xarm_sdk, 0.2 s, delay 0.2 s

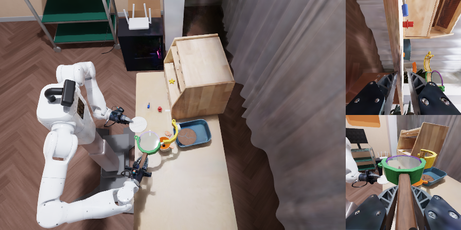R 352 -219 200, 31 88 -36, 94 -33 0, 24. L 252 115 7, 91 -42 0, 0 0 100, 21. Camera 472 -586 1431, 5 46 -89, 100 -9 1
right.set_servo_cartesian([351.7, -218.8, 200.1, -179.2, -68.9, 69.8])
right.set_gripper_position(235)
left.set_servo_cartesian([252.0, 114.8, 6.6, 89.9, 0.1, 65.3])
left.set_gripper_position(207)

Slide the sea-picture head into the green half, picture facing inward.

right.set_servo_cartesian([351.5, -218.7, 200.1, -179.4, -68.9, 69.9])
right.set_gripper_position(0)
left.set_servo_cartesian([252.5, 115.5, 6.4, 90.0, 0.1, 65.6])
left.set_gripper_position(186)
